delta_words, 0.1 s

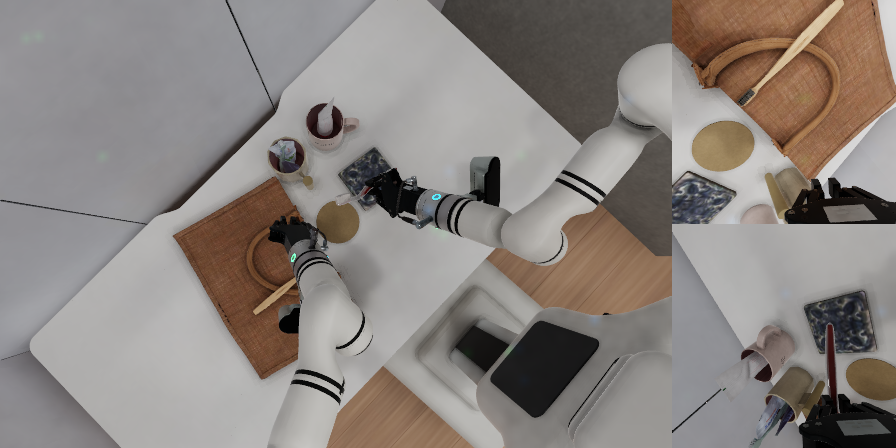R 70 766 121, -59 74 33, 21 53 -82, 12. L -92 770 53, -29 85 44, -94 -34 2, 13. Camera 916, 0 100 7, 100 0 0

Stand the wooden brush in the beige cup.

R left 20 up 25 away 40 tipnear 4 cw 5 tipleft 12 close 12 L right 13 down 11 near 23 tipnear 12 cw 5 tipleft 1 close 1
